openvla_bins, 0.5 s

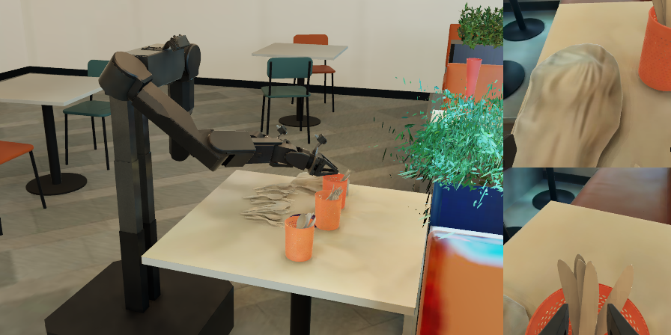R 292 9 1998, 93 33 14, 2 34 -94, 24. L 162 -29 2166, 88 45 -13, -31 35 -88, 99. Camera 833, 0 -94 -34

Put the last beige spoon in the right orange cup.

81 109 114 138 118 194 67 128 128 128 128 128 128 252
